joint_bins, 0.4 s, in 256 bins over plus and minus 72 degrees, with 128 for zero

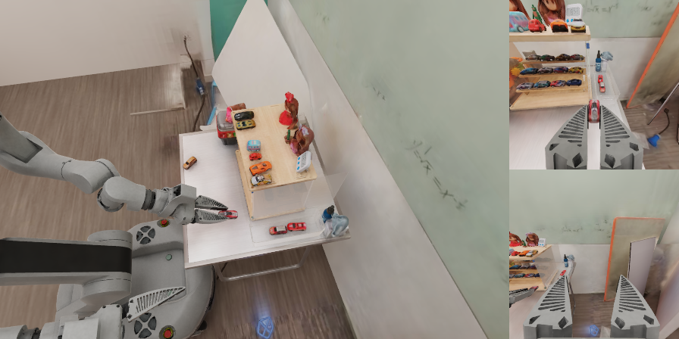R joints -127 4 9 -162 5 -17 5, 338 -274 313, 93 -4 -37, -3 -100 1, 119. L joints 73 9 31 -128 -20 46 39, 454 32 123, 78 -7 -62, -8 -100 1, 27. Camera 482 -331 963, 11 52 -85, 98 -21 0

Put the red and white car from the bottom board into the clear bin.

128 128 128 128 128 128 128 253 122 107 136 139 134 135 140 27
